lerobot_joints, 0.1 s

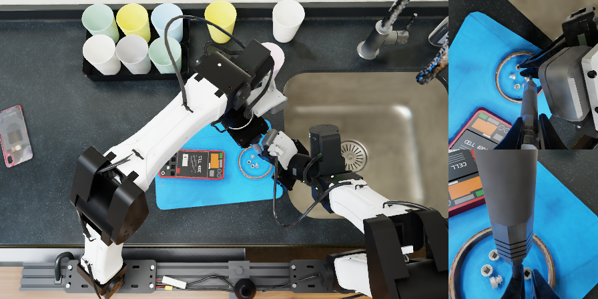R joints 10 86 22 11 -38 -39, 267 -99 31, 36 69 -63, 88 -47 0, 8. L joints -40 119 107 -73 19 14, 286 -63 136, -16 -31 -94, -80 -52 31, 14. Camera 55 -14 887, 26 1 -96, 0 -100 -1
{"right_j1.pos": 9.5, "right_j2.pos": 86.2, "right_j3.pos": 22.3, "right_j4.pos": 11.4, "right_j5.pos": -38.2, "right_j6.pos": -39.3, "right_grip.pos": 8, "left_j1.pos": -39.9, "left_j2.pos": 118.8, "left_j3.pos": 106.7, "left_j4.pos": -73.0, "left_j5.pos": 19.3, "left_j6.pos": 14.4, "left_grip.pos": 14}

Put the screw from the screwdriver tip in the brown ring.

{"right_j1.pos": 9.5, "right_j2.pos": 86.2, "right_j3.pos": 22.3, "right_j4.pos": 11.3, "right_j5.pos": -38.2, "right_j6.pos": -39.3, "right_grip.pos": 28, "left_j1.pos": -39.3, "left_j2.pos": 112.2, "left_j3.pos": 104.0, "left_j4.pos": -73.4, "left_j5.pos": 16.7, "left_j6.pos": 18.2, "left_grip.pos": 0}
